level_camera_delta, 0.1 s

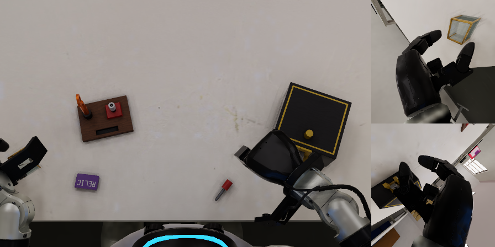R 139 806 198, 6 98 17, -85 -4 53, 23, tips 5 70 130, 3 102 127, -40 44 61. L -352 815 217, 20 97 16, 58 1 -81, 57, tips -6 -52 133, -7 -119 135, -41 -42 56. Camera 874, -1 94 34, 100 1 0

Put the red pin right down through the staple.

R482510493478504512501t500500500i500501500 L500500500500500500497t500501500i500499500
